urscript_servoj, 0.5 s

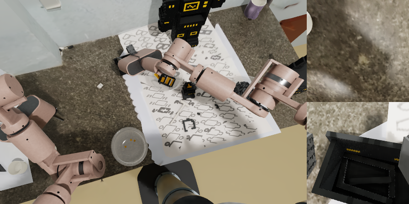R joints -33 106 43 -39 17 45 31, 668 72 96, 64 35 -68, 34 -93 -16, 62. L joints -128 -107 85 -103 25 138 -29, 424 407 122, 0 -2 -100, 66 -75 1, 82. Camera 214 64 833, 29 -7 -96, -25 -97 0
servoj([-0.5820, 1.8557, 0.7481, -0.6827, 0.3008, 0.7937, 0.5397]) # right
rq_move(63) # right
servoj([-2.2261, -1.8759, 1.4750, -1.8019, 0.4279, 2.4103, -0.5103]) # left
rq_move(1) # left

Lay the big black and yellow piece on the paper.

servoj([-0.5703, 1.8468, 0.7460, -0.7043, 0.3178, 0.8284, 0.5386]) # right
rq_move(66) # right
